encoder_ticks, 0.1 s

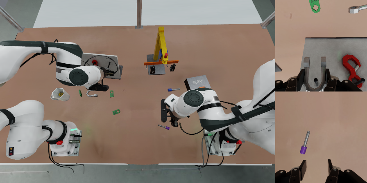R joints -59 28 127 -163 -32 141 12, 78 -187 125, -3 2 -100, 100 -5 -3, 48. L joints -86 -23 44 -156 75 146 84, 370 230 200, 54 -6 -84, 12 99 0, 47. Camera -53 19 935, 36 1 -93, -1 -100 -1
1378,2364,3497,191,1680,3650,2180,48,1069,1783,2550,277,2906,3706,3004,47

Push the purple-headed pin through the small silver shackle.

1430,2257,3505,177,1735,3752,2303,48,1069,1784,2550,277,2905,3706,3004,7
